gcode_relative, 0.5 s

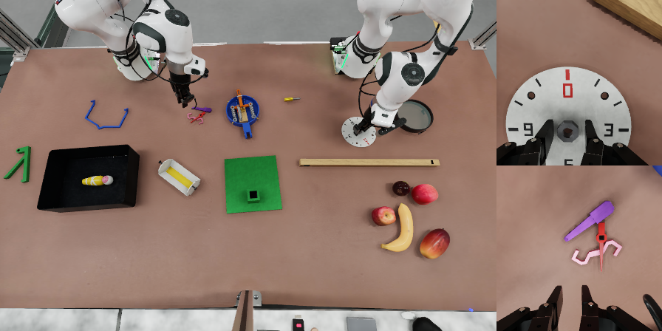R 240 -266 101, 17 -20 -96, 72 69 -1, 25. L 334 500 16, 0 0 -100, 46 -89 0, 39. Camera 819 26 939, -33 -2 -94, 0 100 -2

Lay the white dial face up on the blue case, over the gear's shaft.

T1 G91 G1 X0.2 Y-0.5 Z0.1 A0.0 B0.0 C0.0 S25.9
T2 G91 G1 X-0.3 Y0.2 Z-0.1 A0.0 B0.0 C0.0 S38.2
